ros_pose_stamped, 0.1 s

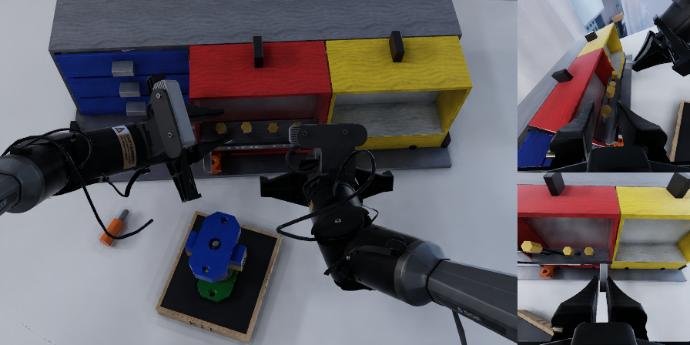R 366 -60 108, 79 5 -61, 7 -100 0, 10. L 396 73 142, 47 -80 -37, -84 -30 -45, 30. Camera -9 17 755, 48 0 -88, 1 -100 0
right_pose: {position: {x: 0.3659, y: -0.0595, z: 0.1083}, orientation: {x: -0.897, y: -0.029, z: -0.442, w: 0.015}}
right_gripper: {position: 0.0099}
left_pose: {position: {x: 0.3965, y: 0.0729, z: 0.1424}, orientation: {x: 0.593, y: -0.575, z: 0.543, w: 0.148}}
left_gripper: {position: 0.0301}

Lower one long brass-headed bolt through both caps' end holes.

right_pose: {position: {x: 0.3660, y: -0.0597, z: 0.1084}, orientation: {x: -0.897, y: -0.029, z: -0.441, w: 0.015}}
right_gripper: {position: 0.0000}
left_gripper: {position: 0.0219}
